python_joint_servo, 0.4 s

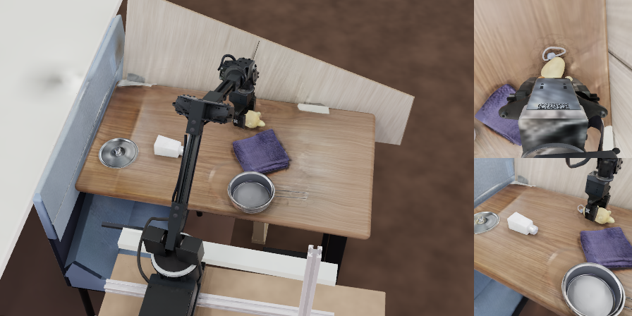R joints -7 46 -22 3 68 -85, 434 -52 22, 0 0 -100, 97 -23 0, 47. Camera -620 -240 1176, 62 12 -77, 19 -98 0
arm.servo_j([-0.128, 0.799, -0.389, 0.046, 1.183, -1.479])
arm.gripper.move(0.047)

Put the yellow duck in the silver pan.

arm.servo_j([-0.198, 0.385, 0.138, 0.012, 1.091, -1.539])
arm.gripper.move(0.041)
